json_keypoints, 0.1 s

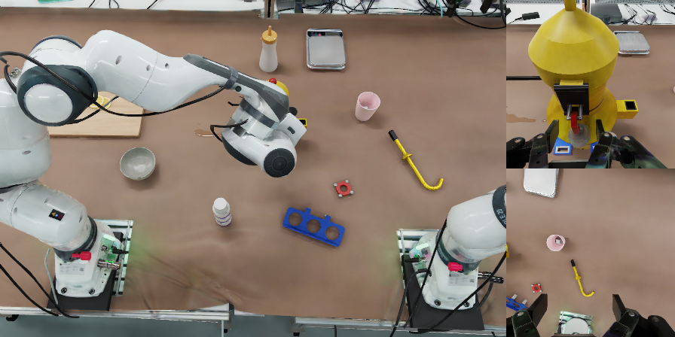R 506 -494 455, -10 -1 -100, 19 -98 -1, 84. L 330 -14 168, 70 4 -71, 3 -100 -2, 51. Camera -285 17 1158, 44 2 -90, 3 -100 -1
{"right": {"points": [517.1, -492.9, 574.8, 495.5, -443.0, 455.9, 515.6, -545.3, 455.0]}, "left": {"points": [245.9, -18.3, 252.6, 331.6, -49.2, 166.8, 329.3, 21.7, 168.2]}}

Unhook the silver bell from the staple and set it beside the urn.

{"left": {"points": [245.9, -18.3, 252.6, 331.0, -29.2, 167.3, 329.9, 1.6, 167.9]}}
